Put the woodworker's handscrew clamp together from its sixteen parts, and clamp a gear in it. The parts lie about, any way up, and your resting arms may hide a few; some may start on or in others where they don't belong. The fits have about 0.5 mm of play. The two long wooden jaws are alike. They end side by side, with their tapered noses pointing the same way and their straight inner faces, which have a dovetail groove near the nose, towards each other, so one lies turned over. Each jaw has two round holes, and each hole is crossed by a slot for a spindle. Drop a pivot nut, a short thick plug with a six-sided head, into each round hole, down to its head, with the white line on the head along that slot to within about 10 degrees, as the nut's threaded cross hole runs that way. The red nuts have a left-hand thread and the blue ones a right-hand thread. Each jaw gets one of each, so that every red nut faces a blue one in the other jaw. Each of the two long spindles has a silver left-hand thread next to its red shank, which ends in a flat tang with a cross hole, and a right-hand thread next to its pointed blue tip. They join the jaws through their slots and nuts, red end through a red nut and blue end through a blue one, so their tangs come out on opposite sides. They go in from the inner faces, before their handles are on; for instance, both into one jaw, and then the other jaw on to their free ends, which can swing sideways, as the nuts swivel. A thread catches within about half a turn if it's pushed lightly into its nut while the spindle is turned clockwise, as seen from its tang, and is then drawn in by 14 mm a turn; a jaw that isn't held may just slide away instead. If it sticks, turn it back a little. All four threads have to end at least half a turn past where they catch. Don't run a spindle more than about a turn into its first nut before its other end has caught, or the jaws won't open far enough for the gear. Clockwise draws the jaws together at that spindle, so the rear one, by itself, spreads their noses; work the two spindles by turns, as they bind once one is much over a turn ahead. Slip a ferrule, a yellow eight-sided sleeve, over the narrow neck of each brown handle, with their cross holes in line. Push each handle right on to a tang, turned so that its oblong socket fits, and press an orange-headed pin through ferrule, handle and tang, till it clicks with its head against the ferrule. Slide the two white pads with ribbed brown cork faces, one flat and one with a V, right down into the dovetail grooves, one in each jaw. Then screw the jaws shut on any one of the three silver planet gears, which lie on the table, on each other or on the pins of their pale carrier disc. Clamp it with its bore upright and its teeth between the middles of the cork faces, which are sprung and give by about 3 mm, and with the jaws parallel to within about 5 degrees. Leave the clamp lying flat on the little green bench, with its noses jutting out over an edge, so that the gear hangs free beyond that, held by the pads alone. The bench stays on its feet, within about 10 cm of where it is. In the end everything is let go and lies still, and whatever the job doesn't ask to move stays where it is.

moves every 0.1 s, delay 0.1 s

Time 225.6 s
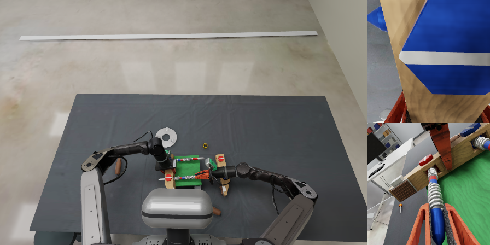C560 R509765325403523495509554584013 L477775331522594476597478505046

R493499498
R493499498
R493499498
R493499498
R493499498
R494499498
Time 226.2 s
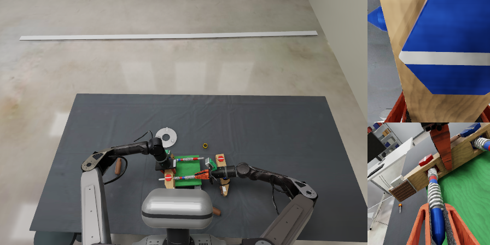C560 R509764325403523495509554584013 L477775331522594476598478505046

R494499498
R494499498
R494500498
R494499499
R494499498
R494500498
R494499499
R494499498
R494500498516496502490
R493500498532492503490
R493500498535491504490
R493500497536491504490
R494500497535491503490
R494500498535491503490
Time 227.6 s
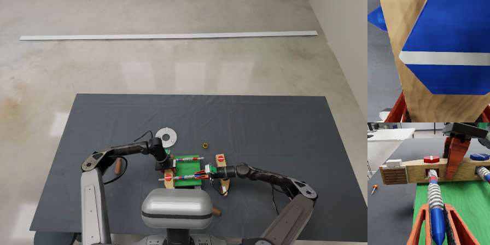C560 R508764325403523496495498600013 L477776331522594476598479505046

R499501499520495503490
R504502500504499503490
R503506499498500505490
R502510500498500507490
R501509500498500504522
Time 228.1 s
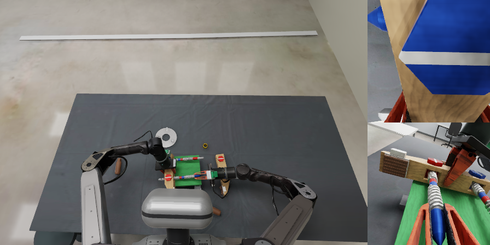C560 R509765325402517496491472595013 L477776331522594475598479506046

R501506500498500501522
R501504500499500500516
R506505502
R507505503
R508506503
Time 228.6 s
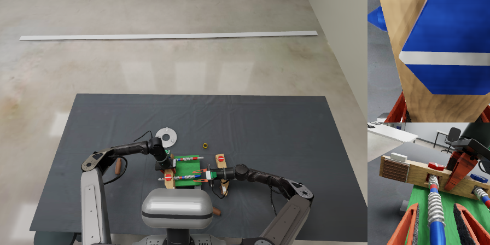C560 R507765325401513494491473596034 L477776331522594475598479506046

R507505502
R510503502
R512501503
R512500503
R511499503
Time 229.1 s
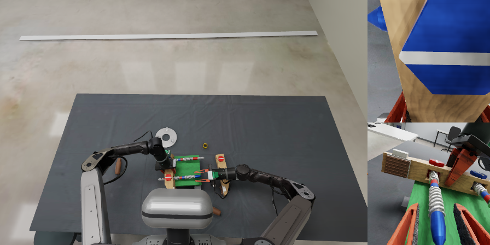C560 R509766325401514494491473596034 L477775331522594476597478505046

R511499503
R510499503
R509499503
R507498503
R507498503
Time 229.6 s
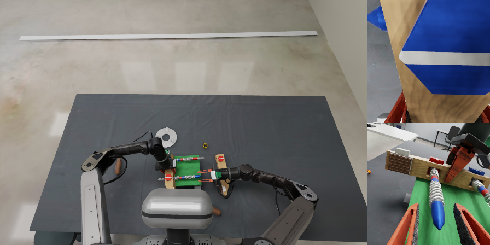C560 R513766325401514494491474596034 L477775331522594476597478505046

R507499503
R507499503
R506499503
R506499502
R505499502
